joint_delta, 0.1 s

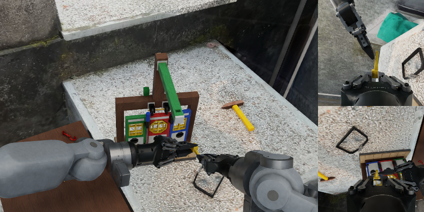R joints -140 -20 105 124 -53 23 -42, 541 -198 160, 73 27 -63, -21 96 17, 19. L joints 148 67 -81 -81 -13 -24 -21, 583 -183 144, 23 -96 -15, -20 11 -97, 15. Camera 2 3 869, 71 -10 -69, -7 -100 7

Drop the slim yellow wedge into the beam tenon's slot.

R487478494478488487508501 L500500500500500500500485
